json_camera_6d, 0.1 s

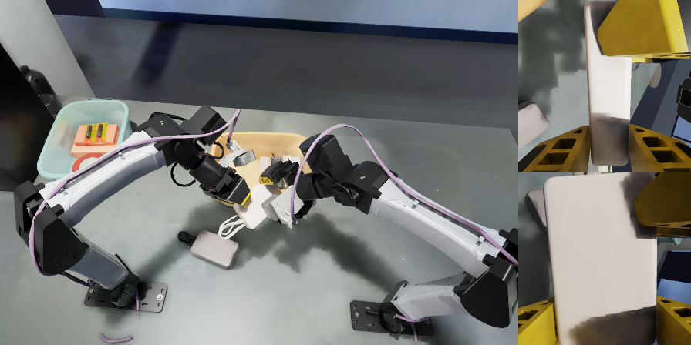R 29 50 739, -73 18 66, -48 -82 -30, 70. L -39 65 705, 66 64 39, 52 -2 -85, 29. Camera 863, 3 -57 -82
{"right": {"position": [0.029, 0.050, 0.739], "rotation": [-0.488, 0.536, -0.689, -0.481, -0.824, -0.300], "gripper": 0.070}, "left": {"position": [-0.039, 0.065, 0.705], "rotation": [0.536, -0.769, 0.348, 0.524, -0.020, -0.851], "gripper": 0.029}}

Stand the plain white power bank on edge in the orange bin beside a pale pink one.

{"right": {"position": [0.029, 0.050, 0.739], "rotation": [-0.488, 0.536, -0.689, -0.481, -0.824, -0.300], "gripper": 0.035}, "left": {"position": [-0.036, 0.061, 0.707], "rotation": [0.529, -0.784, 0.326, 0.521, -0.004, -0.854], "gripper": 0.000}}
